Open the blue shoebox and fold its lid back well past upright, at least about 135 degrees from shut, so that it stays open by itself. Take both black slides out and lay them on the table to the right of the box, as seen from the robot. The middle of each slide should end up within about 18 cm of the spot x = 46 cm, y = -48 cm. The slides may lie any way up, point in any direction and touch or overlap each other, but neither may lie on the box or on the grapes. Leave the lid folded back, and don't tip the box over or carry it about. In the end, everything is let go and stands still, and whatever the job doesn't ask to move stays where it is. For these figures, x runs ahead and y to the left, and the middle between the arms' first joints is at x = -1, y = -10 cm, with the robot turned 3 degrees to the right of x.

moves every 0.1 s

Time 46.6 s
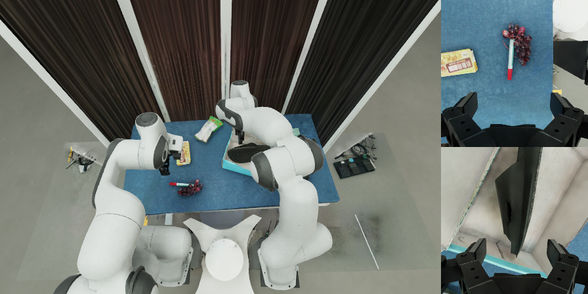C561 R514768406502595470516470406070e541658319 L433731352500600499498499400085e429647235

R500496503498504496500
R502496501499503497500
R503496500499503497500
R503496499499503497500
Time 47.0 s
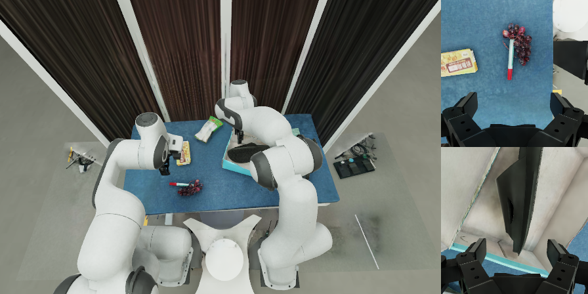C561 R513768407502595470515470406070e540659320 L433731352500600499498499400085e429647235

R503496499499503497500
R503497500499502497500
R503498500
R503499500
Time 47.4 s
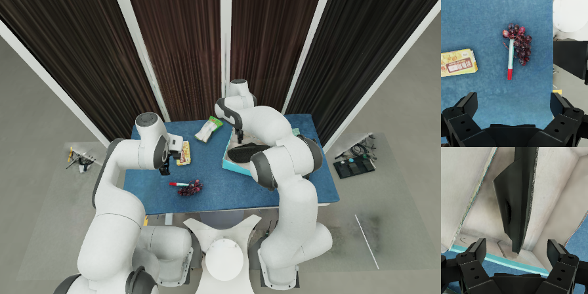C561 R514767407502595469512469406070e541659320 L433731352500600499498499400085e429647235

hold
hold
hold
hold
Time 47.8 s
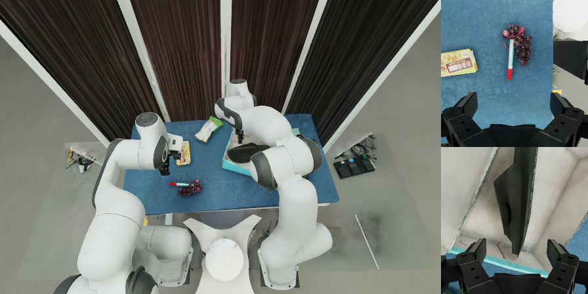C561 R514767407504595469512469406070e540659320 L433731352500600499498499400085e429647235

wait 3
R501514496502502500500
R503528491504504500500
R504531491505504501500
R504538486505504501500
R504541484505504501500
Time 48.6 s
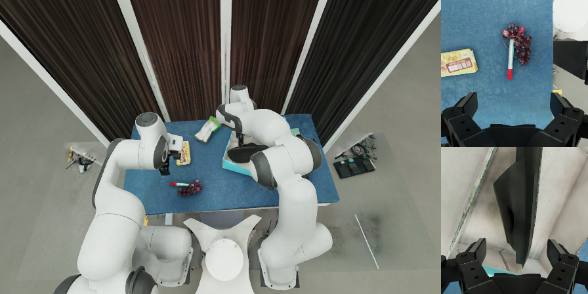C561 R515776406503596472509472405070e540659321 L433731352500600499498499400085e429647235

R503541484504503501500
R501541484503502501500
R500535486503502501500
R499530488502502502500
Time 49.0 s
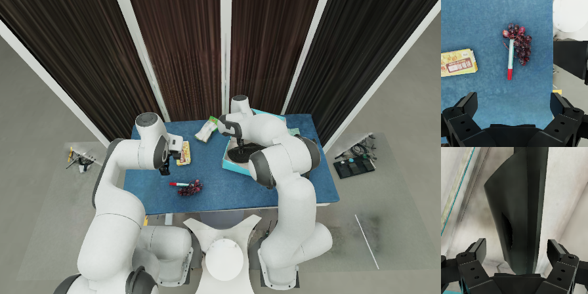C561 R516788402503596473508473404070e540661322 L433731352500600499498499400085e429647235

R499519491502502502460
R499510494502502502460
R498503496502502502460
R498500497502502502460
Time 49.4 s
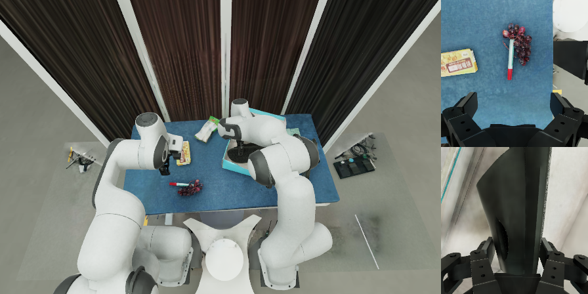C561 R516791401504596473508473404050e540662323 L433731352500600499498499400085e429647235

R498499497502501502460
R498498497502501502460
R497474494502501502460
R496450490
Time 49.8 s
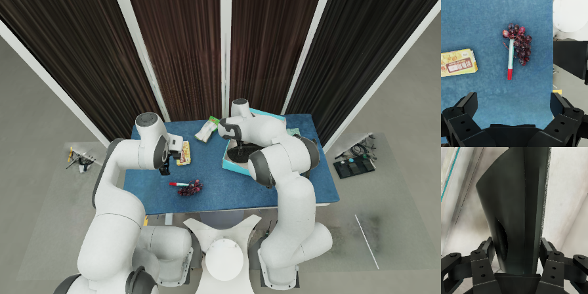C561 R516791401503596474507474404049e540661323 L433731352500600499498499400085e429647235

R496427489
R497411486
R498428486
R499429485
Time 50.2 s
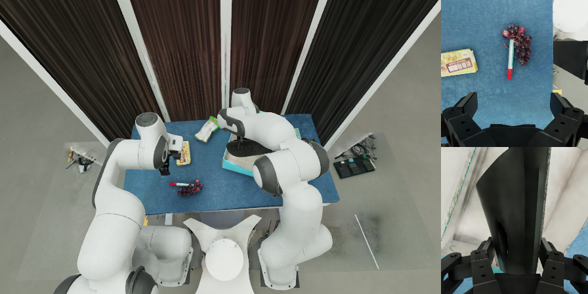C561 R515769401501597476507476403049e543653313 L433731352500600499498499400085e429647235

R499431485
R500451487
R499467490
R499483493
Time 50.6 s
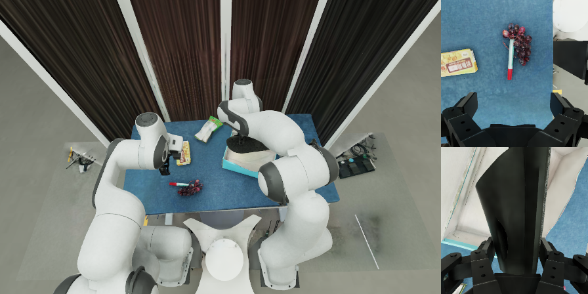C561 R515756399500597476507476403049e545649306 L433731352500600499498499400085e429647235

R499494494
R500497495
R500497495
R500497496
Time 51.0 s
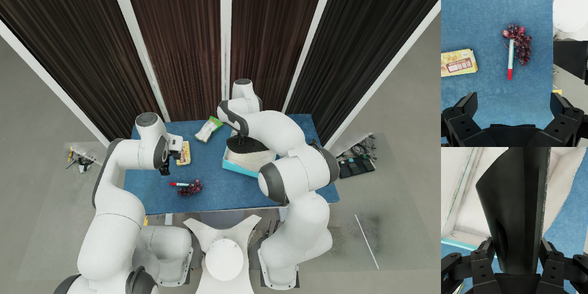C561 R515755398501597475507475403049e545648306 L433731352500600499498499400085e429647235

R500497498
R501497500
R502497501
R502497501
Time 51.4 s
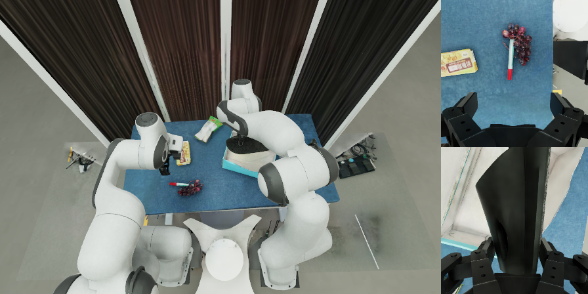C561 R515755397501597475507475404049e544648306 L433731352500600499498499400085e429647235

R502497501
R501498500
hold
hold
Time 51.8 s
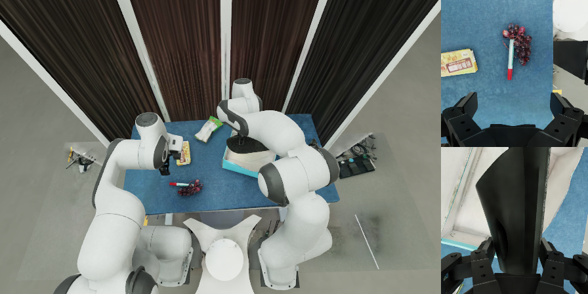C561 R515754397501597475507475403049e545648305 L433731352500600499498499400085e429647235

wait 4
R512496492501495500490
R524491484502490501490
R535486477502486501490
R531487478502488502490
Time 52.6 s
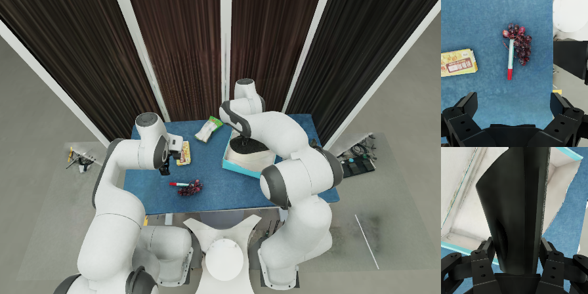C561 R520752395503597476514475404049e546646302 L433731352500600499498499400085e429647235

R534488474503487502490
R536490472503485503490
R540492470504483503490
R543494469505481503490
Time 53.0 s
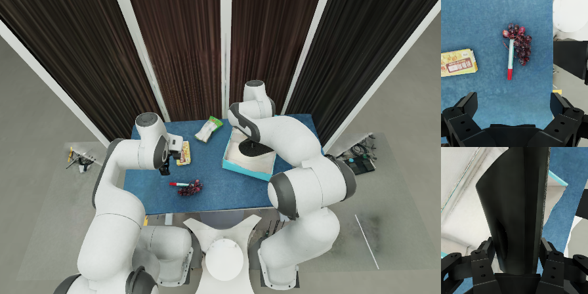C561 R530748389504597477527476407049e550643294 L433731352500600499498499400085e429647235

R544497469506479504490
R539499471506481503490
R539501470506480503490
R539503470506479503490
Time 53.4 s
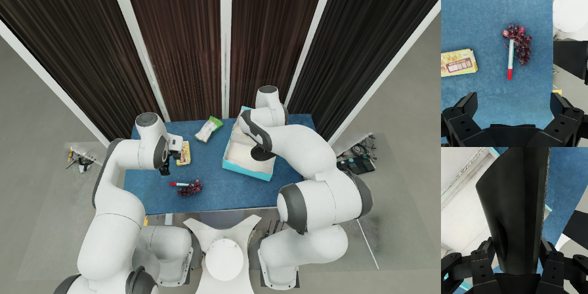C561 R541747383505598480542479412049e554640285 L433731352500600499498499400085e429647235

R534503474506481503490
R536504474506480504490
R537503474506479504490
R533503477506481503490
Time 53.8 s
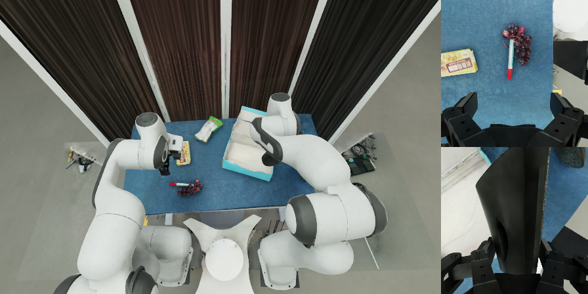C561 R553748375505598484561484422049e558638275 L433731352500600499498499400085e429647235

R535503475507481503490
R537503474507480503490
R533503477506482503490
R535502475507481503490
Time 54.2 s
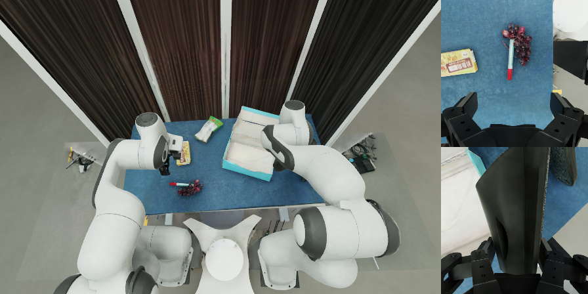C561 R564749368505599487574488433049e561638266 L433731352500600499498499400085e429647235

R536502475507479503490
R532502478507481502490
R533506477507481502490
R534510476507480503490
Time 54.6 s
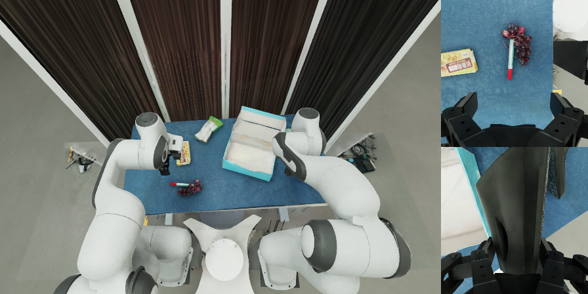C561 R574750362504600491585492447049e564639258 L433731352500600499498499400085e429647235

R531511478507481502490
R527522481506483502490
R522531485506485502490
R519540487506486501490
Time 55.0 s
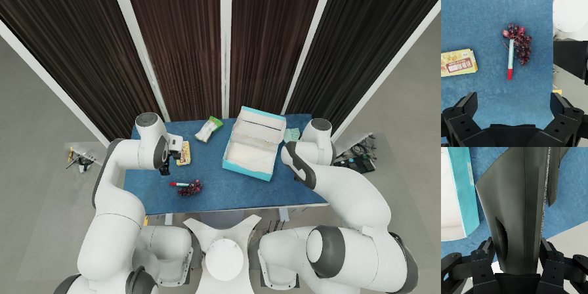C561 R583756357502600495592496461049e566640254 L433731352500600499498499400085e429647235

R514532491504489501490
R510536496503492500490
R507540501503494499490
R506547504503495499490
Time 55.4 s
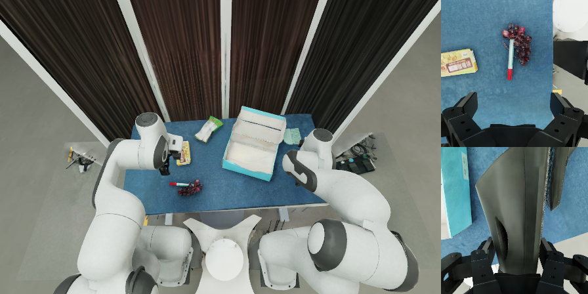C561 R584765354500600498594499467049e567640257 L433731352500600499498499400085e429647235

R505541503502496499490
R505544503501496499490
R503545504501496499490
R502543505502497500490
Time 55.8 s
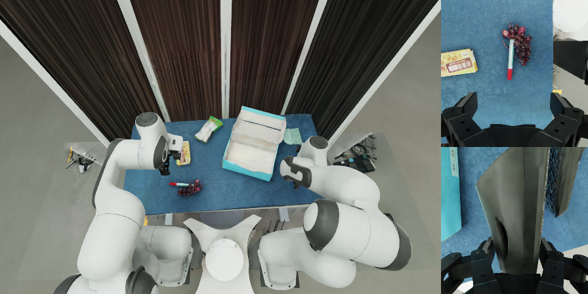C561 R585777354501600498595498470049e566639268 L433731352500600499498499400085e429647235

R501541505
R502538505
R503527505
R504518504
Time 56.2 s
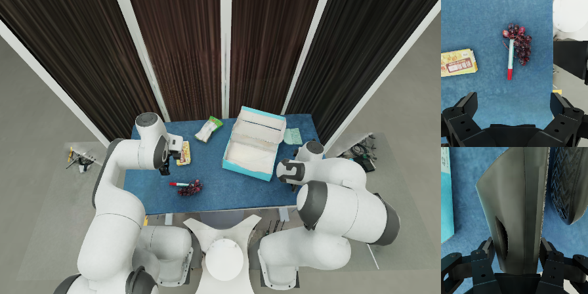C561 R585785354501600498596499471049e565639278 L433731352500600499498499400085e429647235

R504510504501499499521
R504504505502499500521
R503502506502499500521
R503501506502499500514
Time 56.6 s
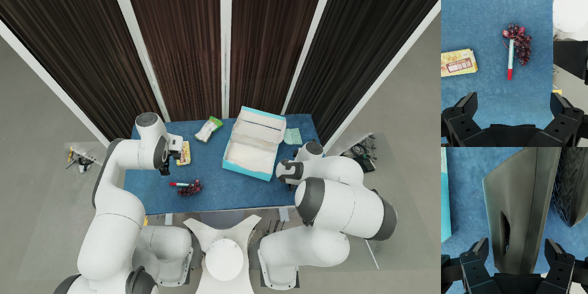C561 R585787354501600498596499471068e565639280 L433731352500600499498499400085e429647235

R502478504501499500505
R501455502
R500433501
R500417499
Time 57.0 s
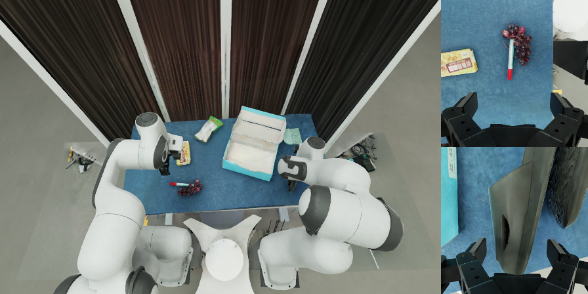C561 R585778357501600498596499473070e566639273 L433731352500600499498499400085e429647235

R500432495
R501455492502502499500
R502479489501502498500
R502494488499502497500
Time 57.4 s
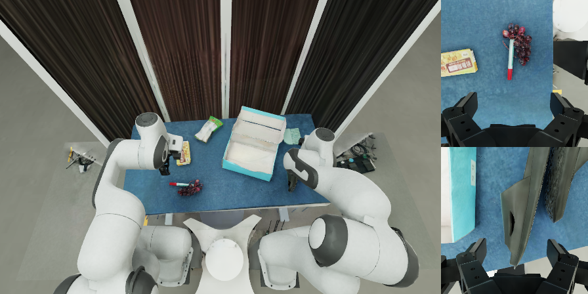C561 R585764358498600501596502473070e568640258 L433731352500600499498499400085e429647235

R502501488498502497500
R502502488497502497500
R502500491498502498500
R501499494
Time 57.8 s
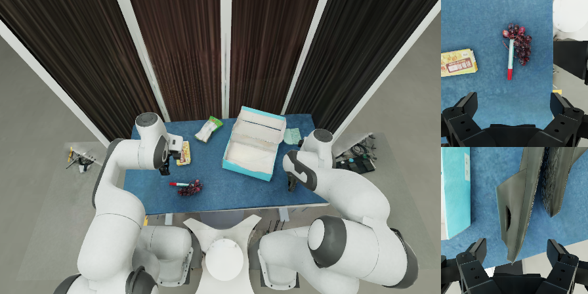C561 R585765356501600499596499472070e568640257 L433731352500600499498499400085e429647235

R501497498
R500497499
R499498500
hold
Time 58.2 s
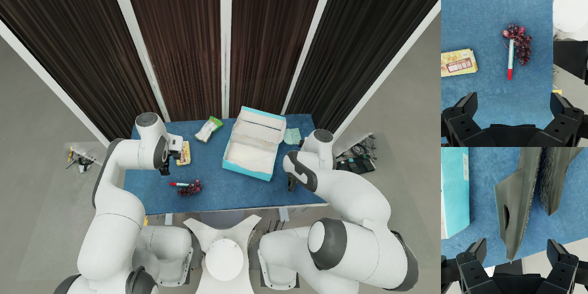C561 R586764355501600499596499471070e567640256 L433731352500600499498499400085e429647235

hold
hold
hold
hold
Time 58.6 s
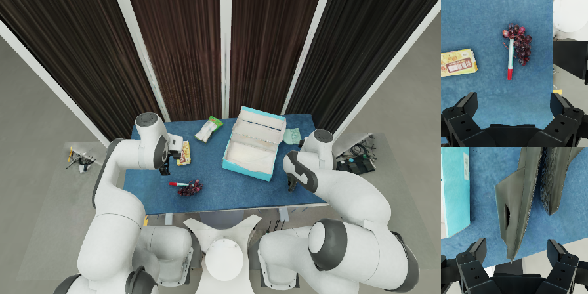C561 R585764355501600499596499471070e567640256 L433731352500600499498499400085e429647235

hold
hold
hold
hold
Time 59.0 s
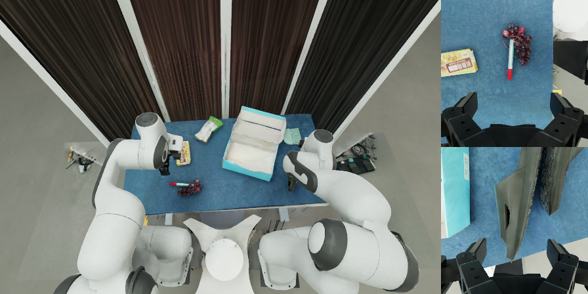C561 R585764355501600499596499471070e567640256 L433731352500600499498499400085e429647235

hold
hold
hold
hold
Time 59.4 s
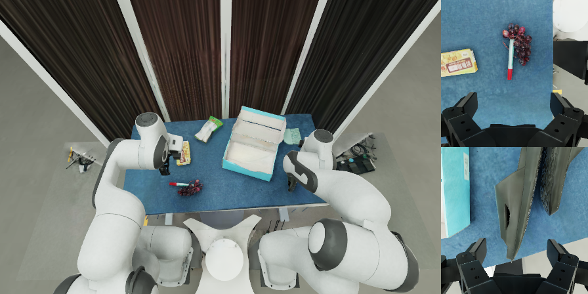C561 R585764355501600499596499471070e567640256 L433731352500600499498499400085e429647235

done
